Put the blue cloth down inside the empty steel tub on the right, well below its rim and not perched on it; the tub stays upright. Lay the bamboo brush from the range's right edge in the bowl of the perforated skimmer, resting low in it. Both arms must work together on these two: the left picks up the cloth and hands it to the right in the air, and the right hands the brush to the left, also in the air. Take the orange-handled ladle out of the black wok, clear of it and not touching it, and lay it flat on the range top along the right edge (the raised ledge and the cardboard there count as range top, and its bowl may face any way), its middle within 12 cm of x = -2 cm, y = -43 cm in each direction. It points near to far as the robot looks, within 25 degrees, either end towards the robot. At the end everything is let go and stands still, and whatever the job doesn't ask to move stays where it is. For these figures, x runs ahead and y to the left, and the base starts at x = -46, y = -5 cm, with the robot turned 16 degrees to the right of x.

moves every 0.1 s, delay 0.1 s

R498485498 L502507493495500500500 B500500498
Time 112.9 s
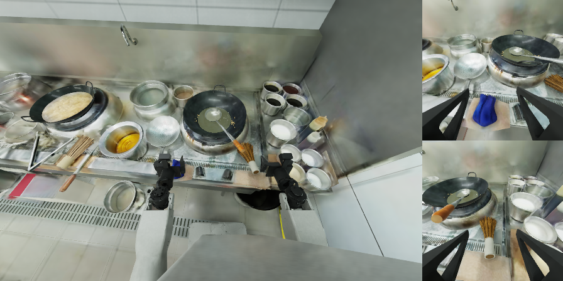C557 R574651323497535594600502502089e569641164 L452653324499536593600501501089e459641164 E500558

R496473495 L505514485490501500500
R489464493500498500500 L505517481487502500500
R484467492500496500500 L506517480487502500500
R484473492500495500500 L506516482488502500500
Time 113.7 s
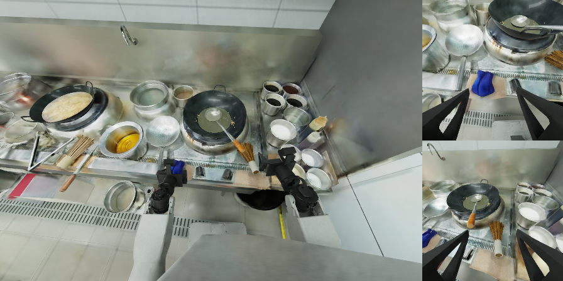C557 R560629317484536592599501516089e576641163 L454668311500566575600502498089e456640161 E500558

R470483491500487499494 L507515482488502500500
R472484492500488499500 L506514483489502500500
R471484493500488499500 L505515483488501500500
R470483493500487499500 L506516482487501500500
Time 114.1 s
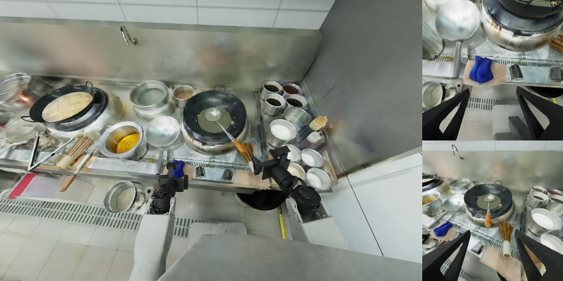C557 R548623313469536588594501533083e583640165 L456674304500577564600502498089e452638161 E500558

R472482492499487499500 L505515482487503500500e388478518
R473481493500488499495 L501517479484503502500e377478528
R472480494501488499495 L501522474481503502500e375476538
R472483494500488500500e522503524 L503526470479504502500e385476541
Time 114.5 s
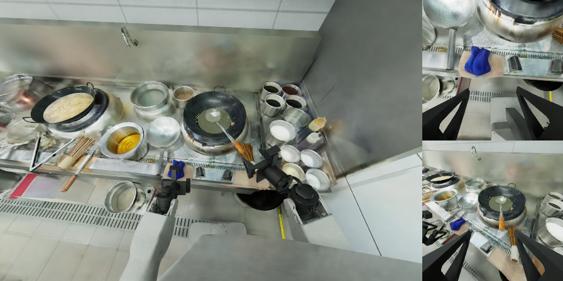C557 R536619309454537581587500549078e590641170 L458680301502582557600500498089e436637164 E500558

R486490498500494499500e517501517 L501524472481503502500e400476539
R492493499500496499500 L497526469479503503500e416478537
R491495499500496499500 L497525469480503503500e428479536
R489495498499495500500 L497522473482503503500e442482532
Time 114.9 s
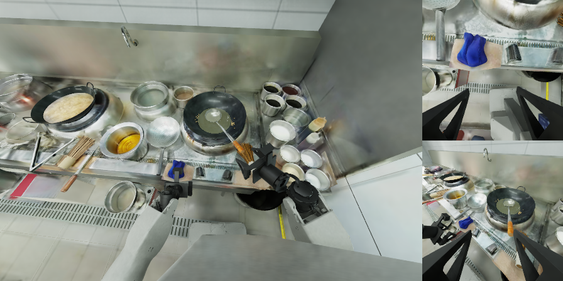C557 R530616308448537577583500556078e595642175 L461686294503590543600499496089e417634171 E500558

R491494499500496500500 L496518479485503503500e457486527
R495495500 L496510489491502502500e471489521
R497498500e509498507 L497503497497501501500
Re510498506 L501502497498500500500
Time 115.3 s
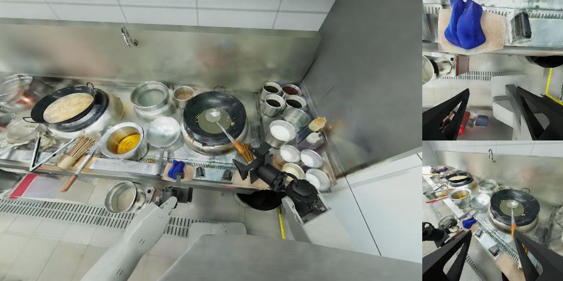C557 R527614307445537575581501559078e596643178 L459692289500595530600502493089e404630180 E500558

R501500502 L504503494496500499500e484493513
R501500502 L505504494496500499500e479490518
R501500502 L500503497497501500500
R501500502 L492499504
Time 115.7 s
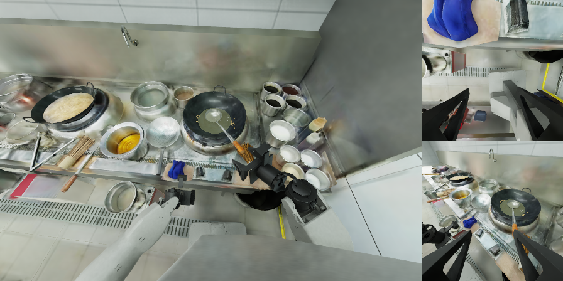C557 R527614307445537575580500559078e598642178 L460694285501597524600501493089e400629183 E500558

Le493495506
Re505498503 L504499498e493495505
Re506498503 L503498498
L499497502
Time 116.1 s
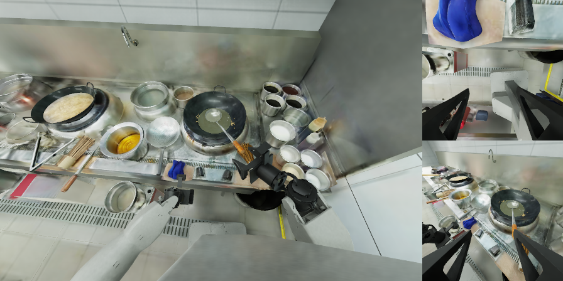C557 R527614307445537575581500559078e598642179 L461694285501597524600500493089e398628184 E500558

L500498501e496497503
L502498499e496497503
L501499499
hold
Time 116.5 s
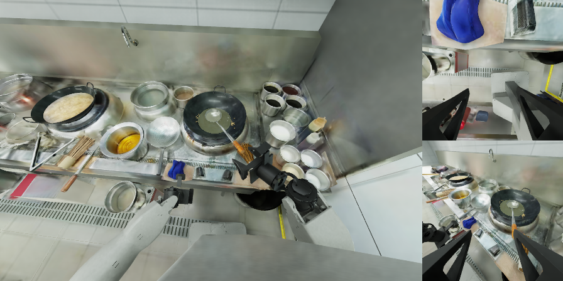C557 R527614307445537575581500559078e599642179 L460694286501597524600501493089e398628185 E500558

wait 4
B504502499
B508505498
B512508498
B515510498
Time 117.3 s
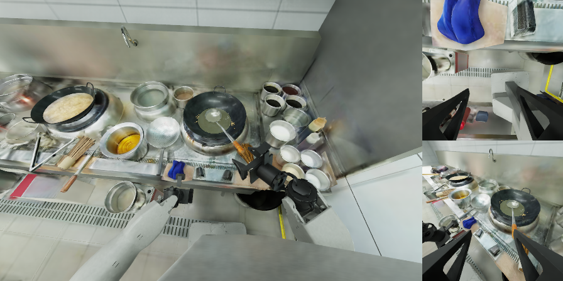C557 R527614308445537575581500559078e599642180 L460694287501597524600501493089e397628186 E500558

B517511497
B517511497
B517511497
B517511497
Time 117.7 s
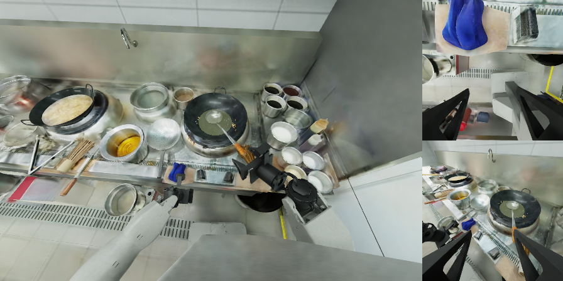C557 R529617306445537575581500559078e601645178 L462697285501597524600501493089e400631183 E500558

B517511497
B517511497
B517511497
B517511497
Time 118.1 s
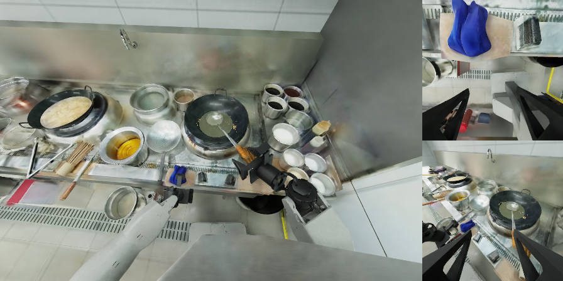C557 R533614309445537575580500560078e605642181 L465694287501597524600501494089e404628185 E500558

B517511497
B517511497
B516511497
B516511497
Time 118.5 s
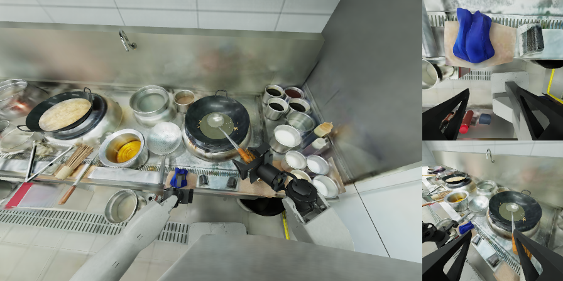C557 R528614311445537574580500560078e601642183 L461694289501597524600501494089e400628187 E500558

B516511497
B517511497
B517511497
B517511498
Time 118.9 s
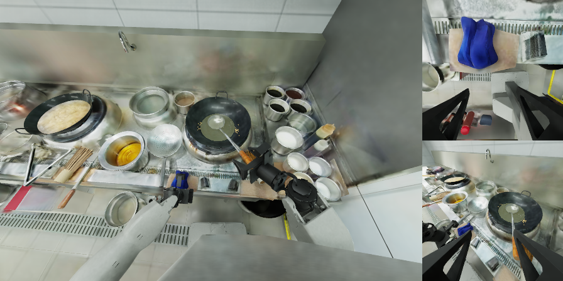C557 R534613309444537574580500560078e607641181 L466693287501597524600501494089e405627185 E500558

B517511498
B517511497
B517511497
B516511497
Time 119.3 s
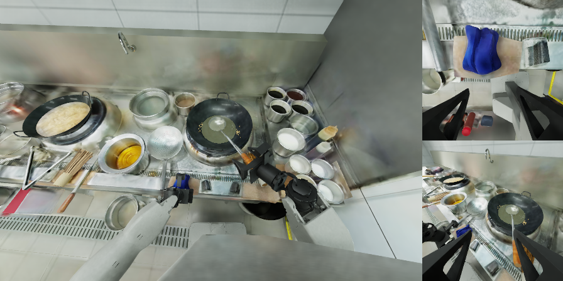C557 R528614309445537574580500560078e601643181 L461695287501597524600501494089e399628185 E500558

B516511497
B516511497
B517511497
B517511497
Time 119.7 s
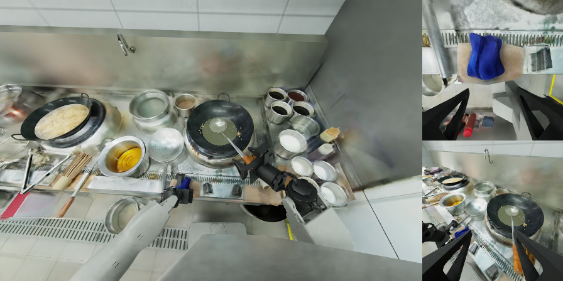C556 R528613312445537575580500559078e601641184 L461693291501597524600501494089e399627189 E500558

B517511497
B517511497
B517511497
B517511497
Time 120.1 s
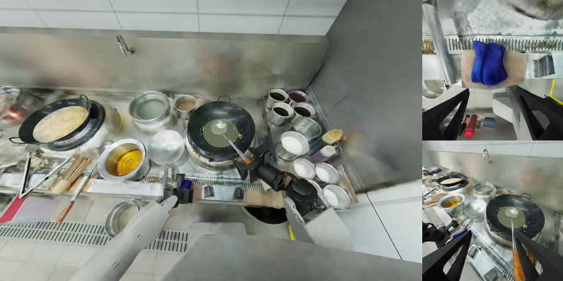C556 R526613313443537573579500562078e602641187 L460693290500597524600501496089e401627187 E500558

B517511497
B516511497
B516511497
B512509498
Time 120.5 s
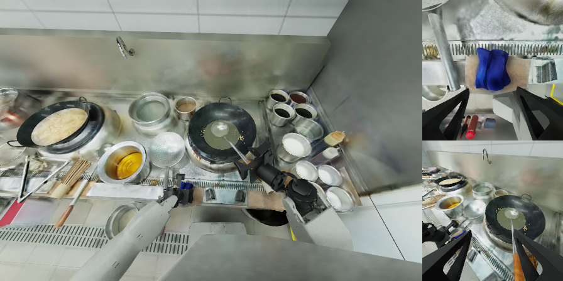C558 R526614307445537575581500559078e598643179 L459695286501597524600501493089e397628184 E500558

B508506499
B505503500
hold
hold
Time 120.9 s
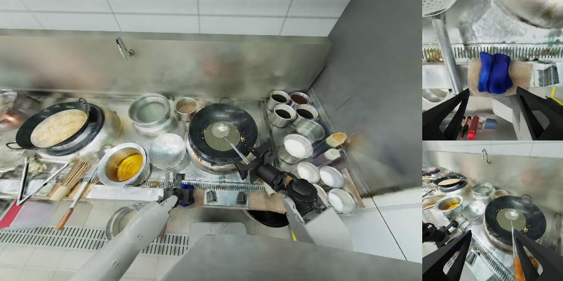C557 R529616308444537574580500560078e602644180 L462696286500597524600501494089e401630184 E500558

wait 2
L502507507496503500500
L503515513492505500500
L503518519493504500500e498506536
L502515520495503501500
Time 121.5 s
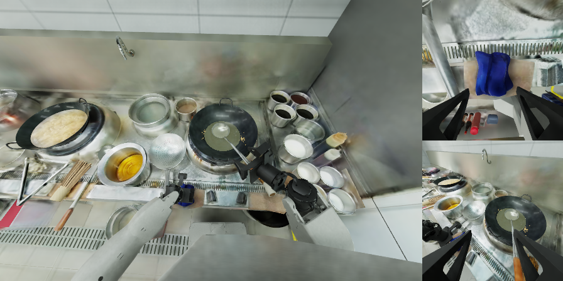C557 R529616308444537574580500560078e602644180 L464702288503599516599499489089e402632189 E500558

L497508514498501502500
L497507508499500501500
L498510503499500501500e489493518
L502509500e483489522
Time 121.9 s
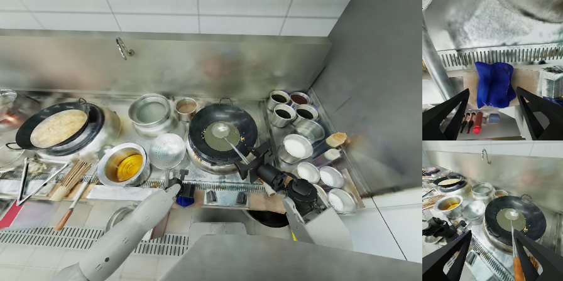C557 R529616308444537574580500560078e602644180 L464706291502599514599500487089e399632198 E500558

L497506504
L490503510
L496506505e488490517
L501505500e485487520
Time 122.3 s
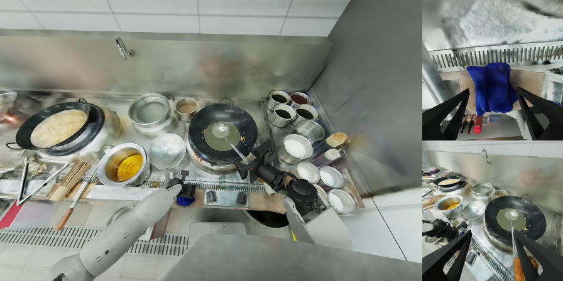C557 R529616308444537574580500560078e602644180 L464709292501599514599500488089e395629203 E500558

L498504501
L491501510
L496505506e490490517
L500506500e488489519
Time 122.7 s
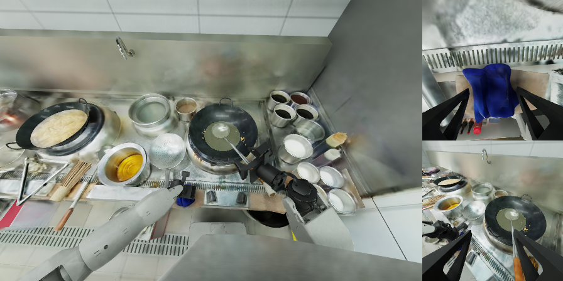C557 R529616308444537574580500560078e602644180 L464711291501599514599501487089e392627208 E500558

L498503501
L495500505
L497501501499500501494
L499500499499500500494
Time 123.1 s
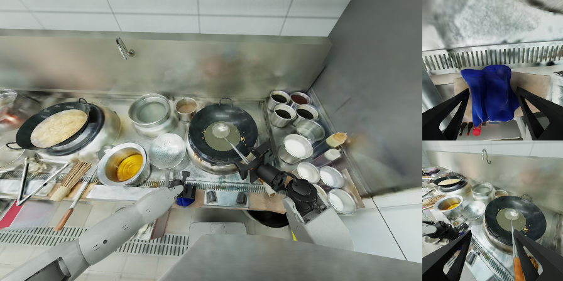C557 R529616308444537574580500560078e602644180 L463712292502599514599500487087e390625212 E500558

L499500499500500500488
L499501498500500500488
L499500499500500500488
L500501498499500500488
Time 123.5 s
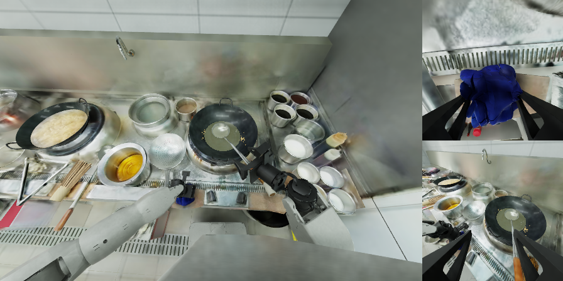C557 R529616308444537574580500560078e602644180 L463712293502599514599500486078e390625212 E500558

L500501497499500500488
L499502497499500500488
L497503497499500501488
L497503497499500501488
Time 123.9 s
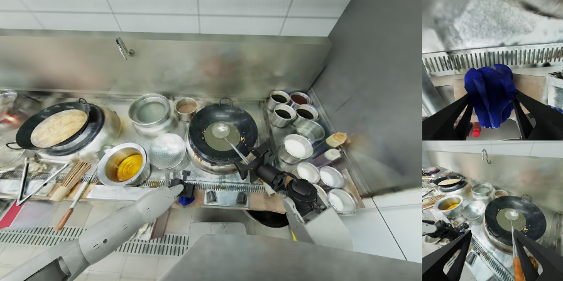C557 R529616308444537574580500560078e602644180 L464711293503599514599499487061e390625212 E500558

L498501497499500501488
L498501498499500501488
L497501498500500501493
L497501498
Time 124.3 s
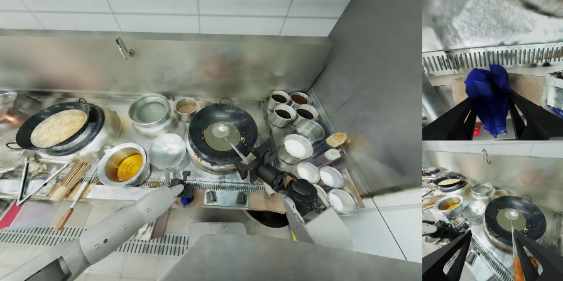C557 R529616308444537574580500560078e602644180 L465711293503599514599498487048e390625212 E500558

L497501498
L497501498
L496501498
L496501498
L497501498
L497501498
L496501498
L496501498
L497501498
L497501498
L496501498
L497501498499500501495
L497501498499500501495
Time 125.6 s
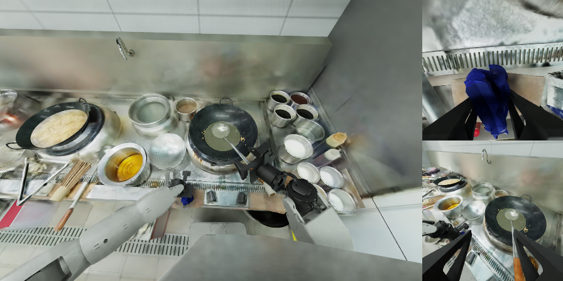C557 R529616308444537574580500560078e602644180 L465711293504599514599498487046e390625212 E500558

L496501498500500501492
L496501498500500501492
L496502498500500501492
L496502498500500501492
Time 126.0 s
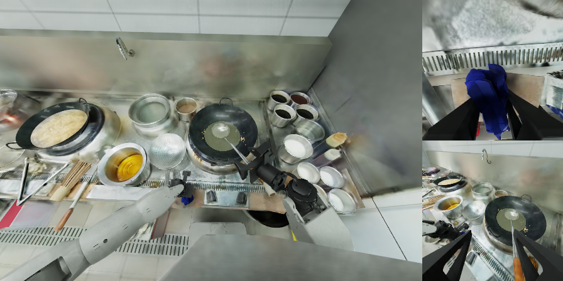C557 R529616308444537574580500560078e602644180 L465711293504599514599498487040e390625212 E500558

L496502498499500501495
L496502498499500502495
L496485502500499500506
L496468505501498497500
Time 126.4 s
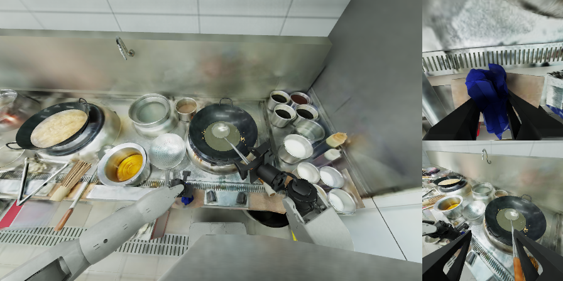C557 R529616308444537574580500560078e602644180 L465711292503599513599499488039e388623213 E500558

L500450509501498494500e475473512
L502438516503497492500e471467518
L508432523505495488500
L511433526506494487500
